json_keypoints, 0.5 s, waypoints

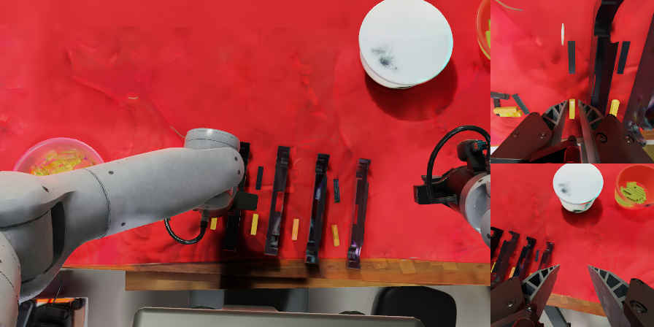R 261 -283 163, 33 5 -94, 15 -99 0, 43. L 211 71 15, -12 1 -99, -10 -100 0, 17. Camera 98 14 1086, 19 1 -98, 4 -100 0
{"right": {"points": [221.1, -288.7, 275.9, 256.3, -251.6, 162.8, 265.9, -314.0, 163.0]}, "left": {"points": [224.7, 69.2, 134.1, 209.0, 52.2, 14.8, 212.7, 89.5, 14.9]}}

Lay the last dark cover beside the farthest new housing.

{"right": {"points": [221.0, -288.4, 275.9, 256.1, -250.8, 162.8, 265.9, -314.4, 163.0]}, "left": {"points": [225.5, 74.5, 161.2, 211.6, 57.1, 41.7, 212.9, 95.1, 42.1]}}
